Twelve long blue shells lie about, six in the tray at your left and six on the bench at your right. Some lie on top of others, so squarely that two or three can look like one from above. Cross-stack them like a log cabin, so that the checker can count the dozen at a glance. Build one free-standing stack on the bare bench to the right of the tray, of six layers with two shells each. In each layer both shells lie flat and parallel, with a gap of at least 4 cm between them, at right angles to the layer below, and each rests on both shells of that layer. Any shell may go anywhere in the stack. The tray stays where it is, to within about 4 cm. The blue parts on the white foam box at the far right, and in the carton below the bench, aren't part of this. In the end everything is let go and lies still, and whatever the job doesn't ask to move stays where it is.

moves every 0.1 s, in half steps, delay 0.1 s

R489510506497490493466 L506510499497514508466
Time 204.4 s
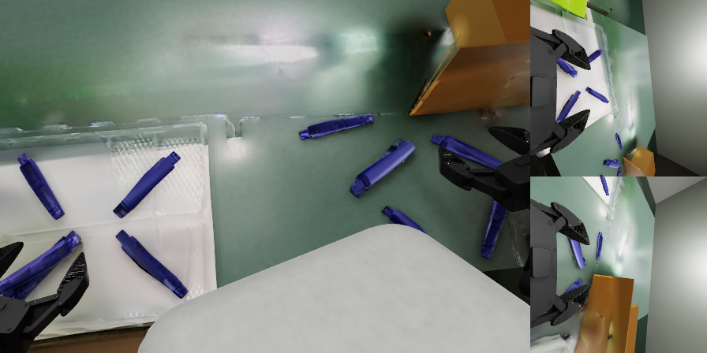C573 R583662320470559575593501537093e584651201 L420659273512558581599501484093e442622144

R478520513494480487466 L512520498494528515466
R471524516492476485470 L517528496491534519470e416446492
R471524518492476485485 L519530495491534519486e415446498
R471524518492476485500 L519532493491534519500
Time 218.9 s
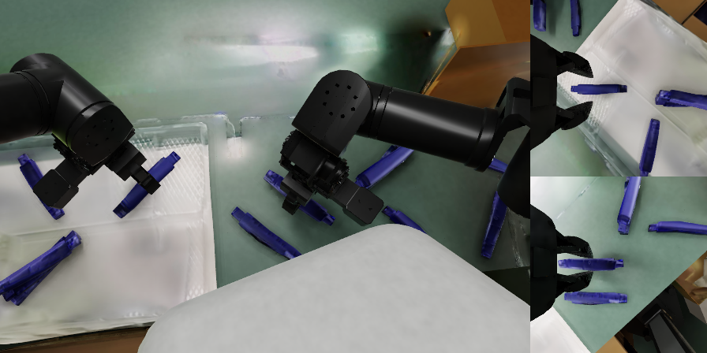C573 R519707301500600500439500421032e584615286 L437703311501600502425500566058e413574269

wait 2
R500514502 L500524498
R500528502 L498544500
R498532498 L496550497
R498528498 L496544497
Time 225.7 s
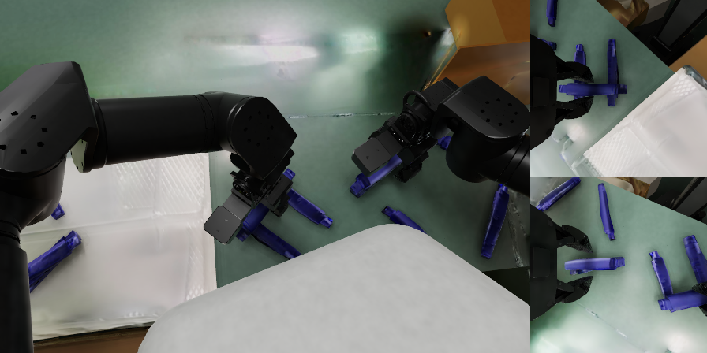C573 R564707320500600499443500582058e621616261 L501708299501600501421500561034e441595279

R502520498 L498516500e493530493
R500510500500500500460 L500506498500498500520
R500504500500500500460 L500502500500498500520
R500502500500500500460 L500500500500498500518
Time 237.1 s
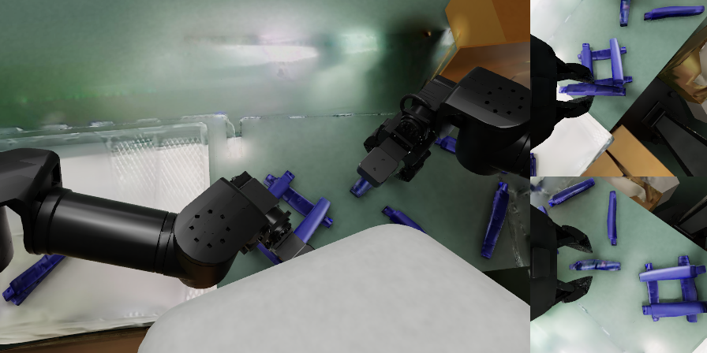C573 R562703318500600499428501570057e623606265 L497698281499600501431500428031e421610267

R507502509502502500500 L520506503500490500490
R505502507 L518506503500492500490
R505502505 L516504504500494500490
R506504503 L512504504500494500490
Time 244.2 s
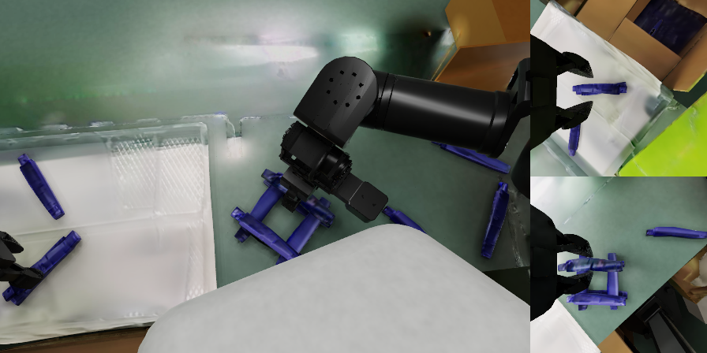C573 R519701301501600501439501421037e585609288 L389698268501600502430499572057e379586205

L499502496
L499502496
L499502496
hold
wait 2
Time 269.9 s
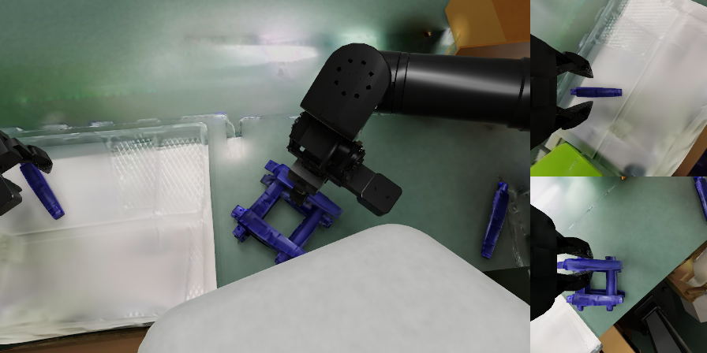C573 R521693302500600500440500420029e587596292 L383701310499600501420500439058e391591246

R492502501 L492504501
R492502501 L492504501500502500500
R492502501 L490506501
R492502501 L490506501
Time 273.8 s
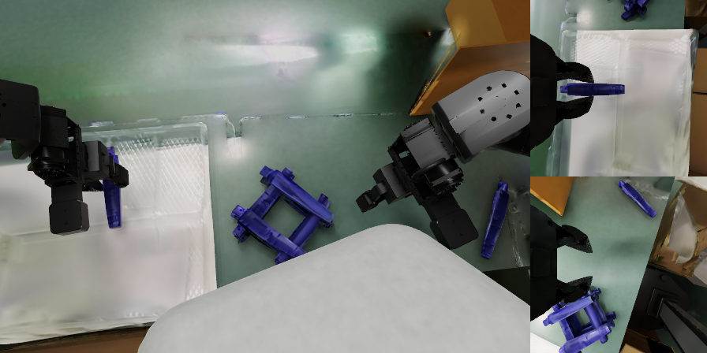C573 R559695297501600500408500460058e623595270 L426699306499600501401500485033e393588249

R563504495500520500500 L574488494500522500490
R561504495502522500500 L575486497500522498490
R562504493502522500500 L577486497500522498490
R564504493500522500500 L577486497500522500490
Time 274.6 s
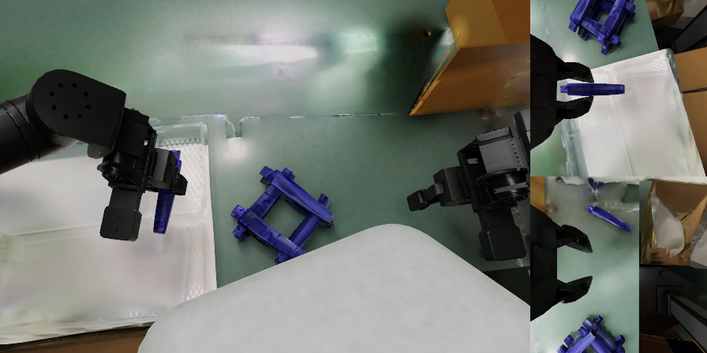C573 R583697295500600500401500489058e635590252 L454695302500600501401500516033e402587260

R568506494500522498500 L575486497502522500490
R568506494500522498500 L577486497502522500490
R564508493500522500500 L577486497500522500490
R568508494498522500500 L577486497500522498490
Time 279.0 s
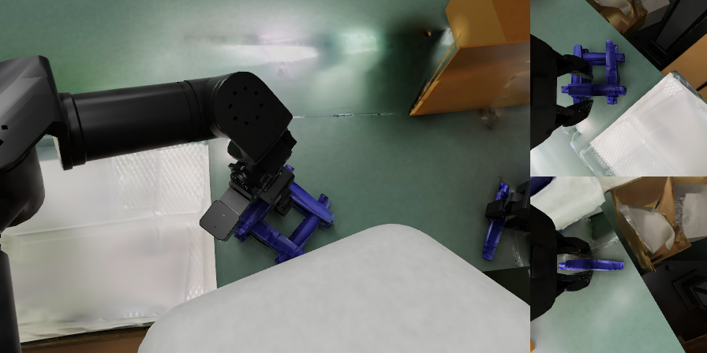C573 R623713290500600498408501539030e640587239 L501696298501600501421500561051e435592278

R445458506502504500490 L470472496
R433464503 L465478493
R433474501502504502490 L463484491500500500540
R429480500 L461488490500500500540
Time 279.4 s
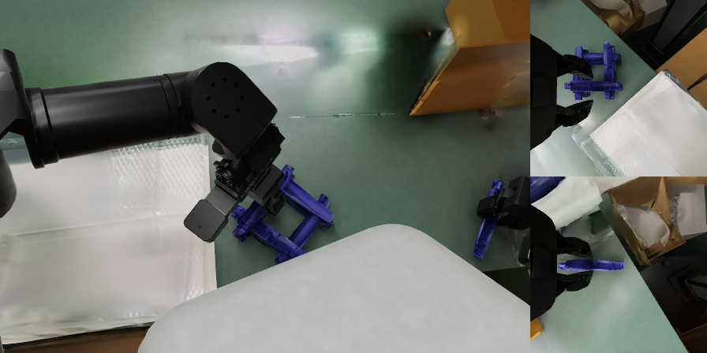C573 R613706290501600499409501541030e641585237 L496690297501600501421500561055e430589277

R428484496502504500490 L459492490500500500533
R426484497 L459492492502500500515
R422486493500502502490 L457494490
R424486493500504502490 L459494490
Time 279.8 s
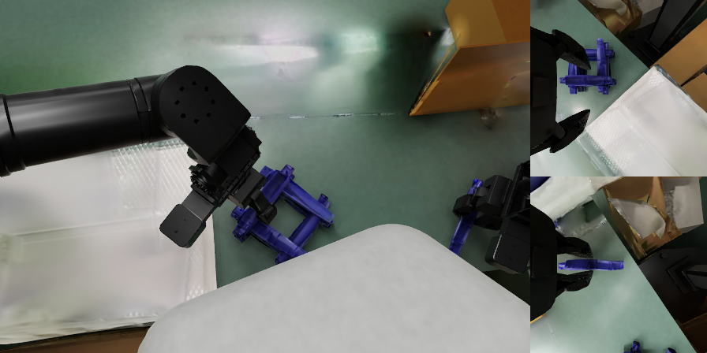C573 R600703290501600500410501545030e641585238 L488688295501600501421500561093e422587274

R426486493 L457494490
R424486491500502502490 L457494488
R426486491500504502490 L457496488
R425486489 L457496488
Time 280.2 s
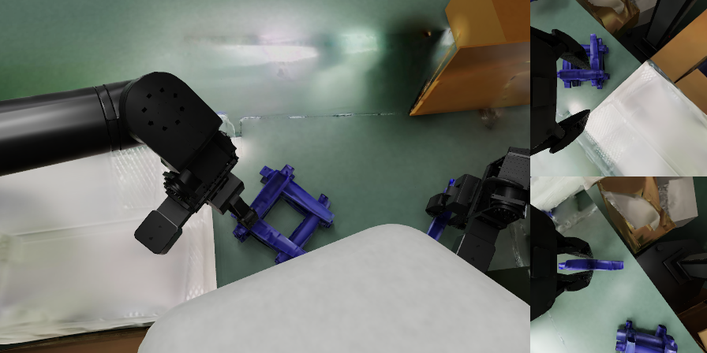C573 R586700289500600500412500548030e639587242 L480687292501600502421500561093e415586270

R423486489498502500490 L457496490
R425488489498504502490 L459496490
R426486491e484534528 L459494488
R426486493500502500490e480540529 L457494488
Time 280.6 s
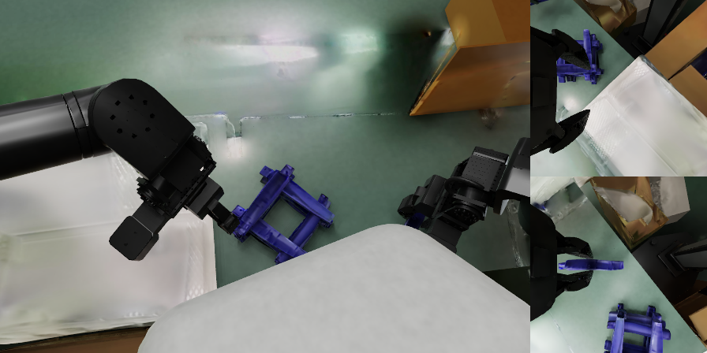C573 R572697288501600499414501551030e637592249 L472686290501600502421500561093e409585266

R424488493500504502490 L457496490
R423486491500504502490 L457496488
R424484493 L457494488
R424484491500502502490 L459494488
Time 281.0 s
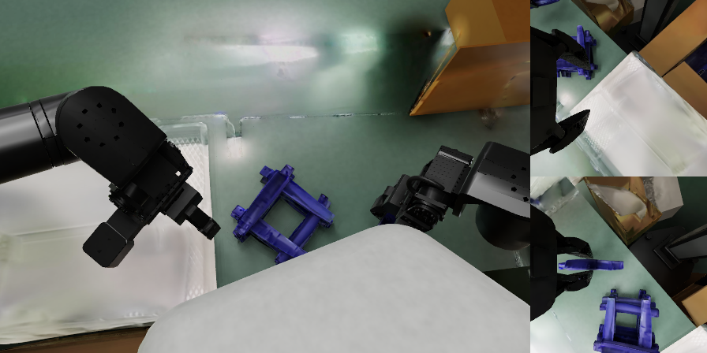C573 R558695287501600499416501554030e631599256 L464685288501600501421500561093e402584261

R428486494 L459496490
R424484493500504502490 L457494488
R426484495 L459494490
R426484493502502502490 L461494490
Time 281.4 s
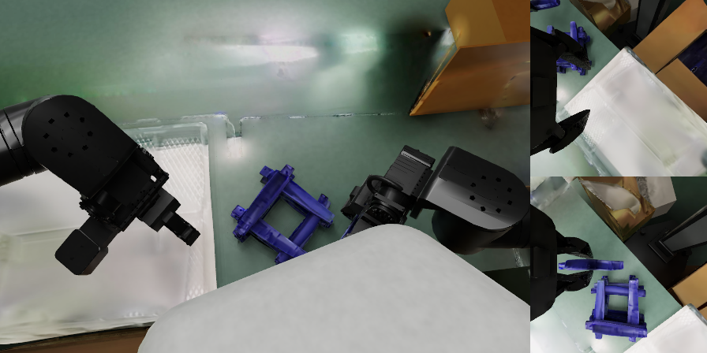C573 R544692285500600499418501557030e623606264 L456684285501600501421500561093e397583255

R430486496502504500490e442542536 L461494490
R434488493e445534532 L465494491
R454492495500502502490 L476496497
R466498499 L482502497
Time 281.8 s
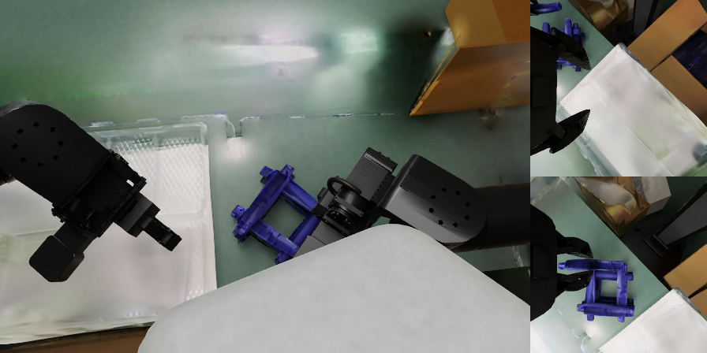C573 R531690284500600499419500559030e613613271 L449684283501600501421500561093e393583250

R469500502500502500490 L482504497
R472500500 L485504494
R478500501500502498490e472494524 L489504494
R482500501e476490525 L490504497
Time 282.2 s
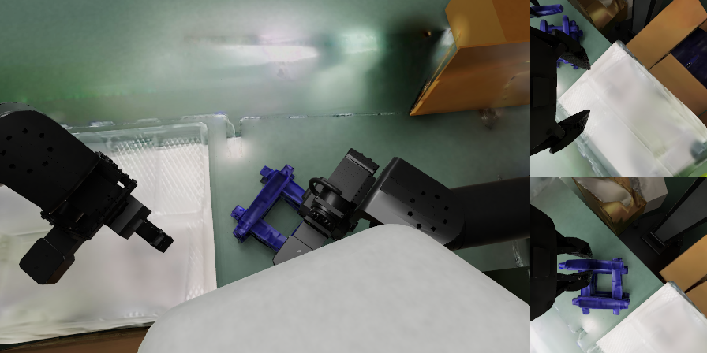C573 R525690283500600499420501560030e607616274 L446684283501600502421500561093e391583248

R485498504 L492504497
R487500504 L492504497
R490500503500502500490 L494502497
R490500503 L494502497
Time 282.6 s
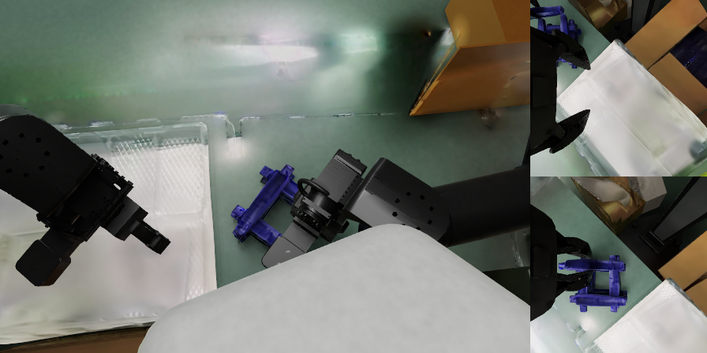C573 R522690283500600499420501560030e603615277 L445685282501600502421500561093e390583247

R490500501e488486516 L494502499
R490498501e487482518 L494502497
R495496505 L496502499
R497496504
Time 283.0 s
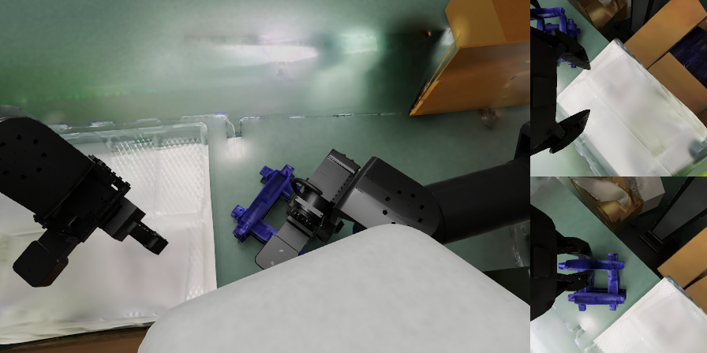C573 R520691283501600499421501561030e601614279 L444685282501600502421500561093e390584246

hold
hold
R500512502
R500528500
R502534498
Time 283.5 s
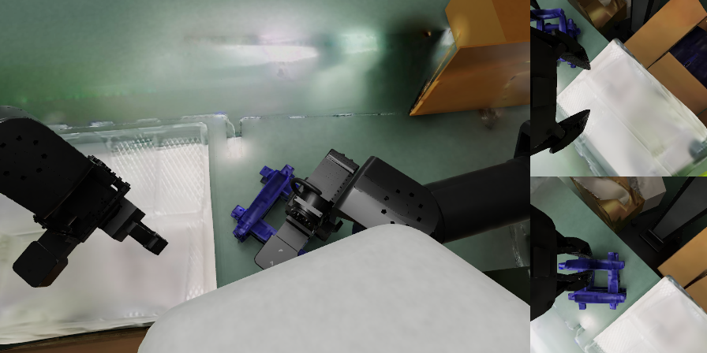C573 R520692284500600499420500561030e601614280 L444685282501600502421500561093e390584246

R501530496
R500520498
R500514498
R500508500500502500520
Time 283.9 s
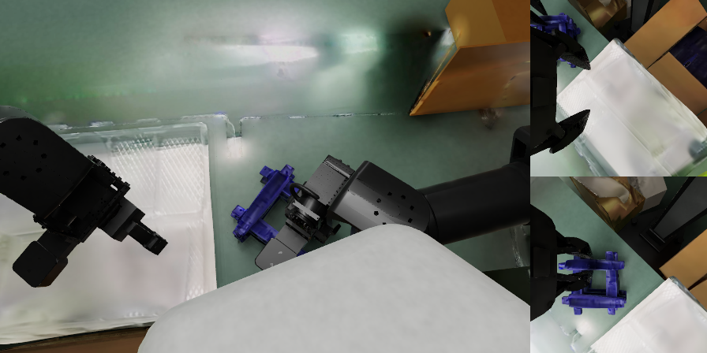C573 R520697284500600499420501561030e600616279 L444685282501600502421500561093e390584246

R500504500500502500520
R500502498500500500518
R500502498500500500508
hold
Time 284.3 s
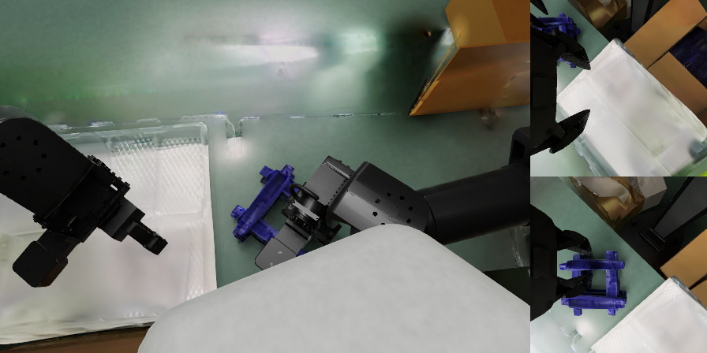C573 R520697284500600499421501561047e600616279 L444685282501600502421500561093e390584246

hold
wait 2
R500482500
R500464500
R522454515
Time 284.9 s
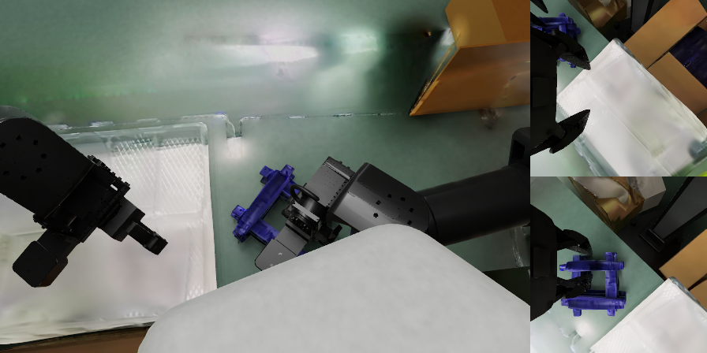C573 R520696283501600499421501561048e601615278 L444685282501600502421500561093e390584246

R547456525
R549466525
R551476525502500500540e551460483
R561480529502500500540e558456474
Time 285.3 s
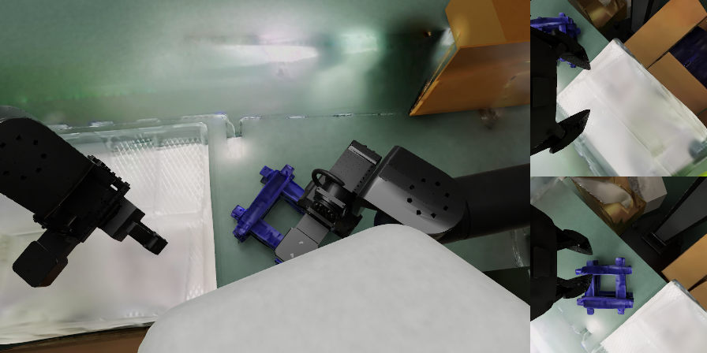C573 R528689286500600499421501561052e609610276 L444685282501600502421500561093e390584246

R558482531502502500537
R553482528502502500519
R553484526502500500508
R549486525
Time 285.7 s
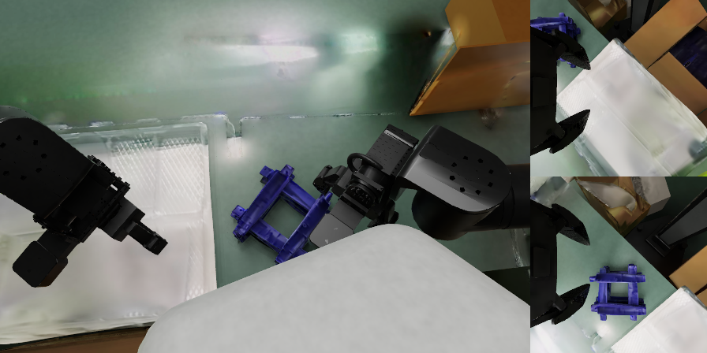C573 R539686291500600499420501561092e619603271 L444685282501600502421500561093e390584246

R534488519
R528494518
R526498516
R526498516
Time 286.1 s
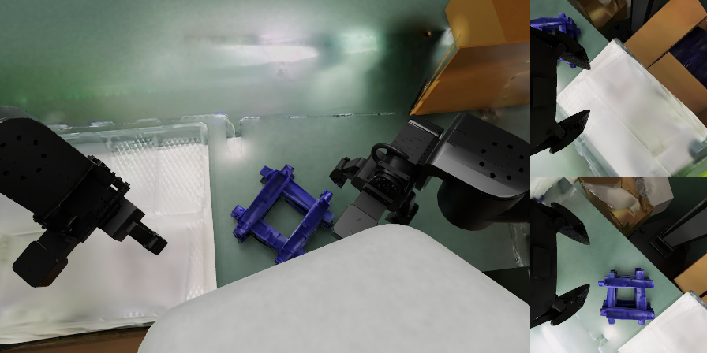C573 R546685293500600499420501560093e624599267 L444685282501600502421500561093e390584246

R520498515
R516498512
R515498510
R513496510
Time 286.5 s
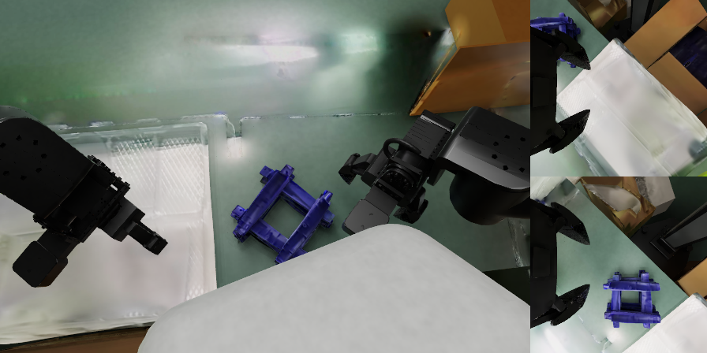C573 R550685295500600499420501561093e626598265 L444685282501600502421500561093e390584246

R513496510
R513498510
R511498510
R507498507
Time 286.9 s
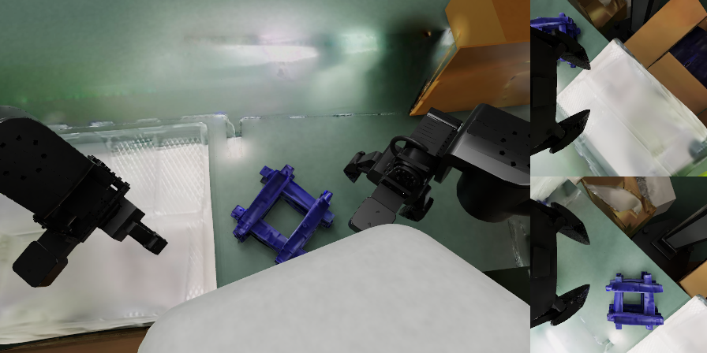C573 R552685296500600499420501561093e627597263 L444685282501600502421500561093e390584246

R503496507
R501496504
R501496504
R501496504
R501496504
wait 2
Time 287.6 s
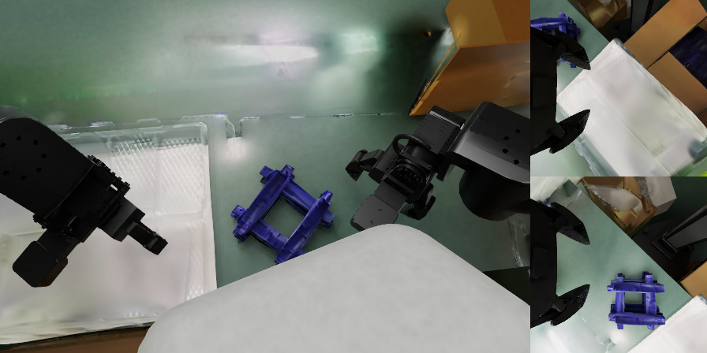C573 R552685297500600500421500561093e628596263 L444685282501600502421500561093e390584246

hold
hold
hold
hold
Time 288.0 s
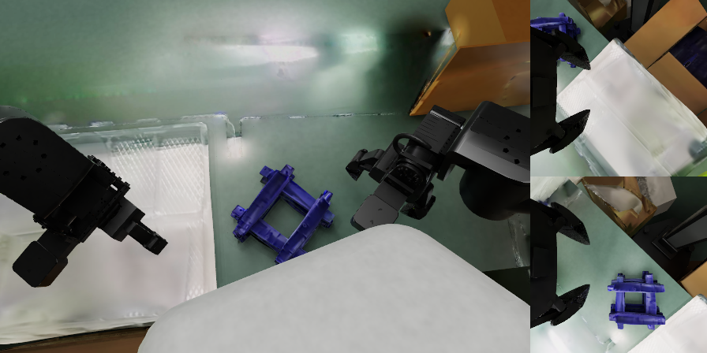C573 R552685297500600500421500561093e628596263 L444685282501600502421500561093e390584246

hold
hold
hold
hold
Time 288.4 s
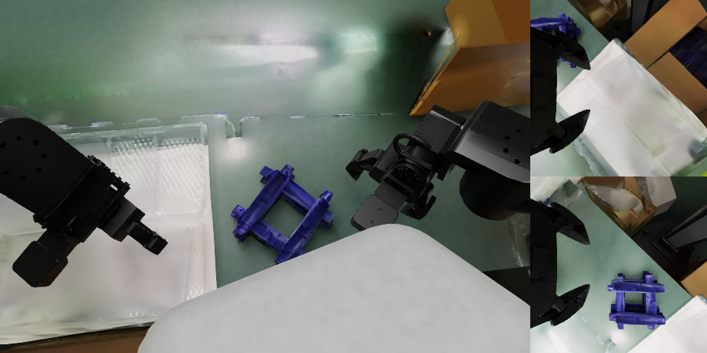C573 R552685297500600500421500561093e628596263 L444685282501600502421500561093e390584246

hold
hold
hold
hold
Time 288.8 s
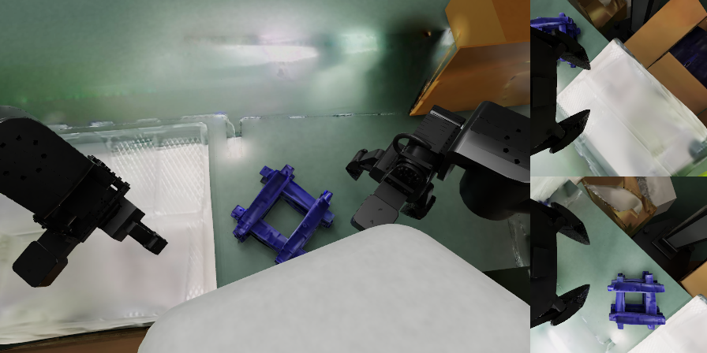C573 R552685297500600500421500561093e628596263 L444685282501600502421500561093e390584246

done
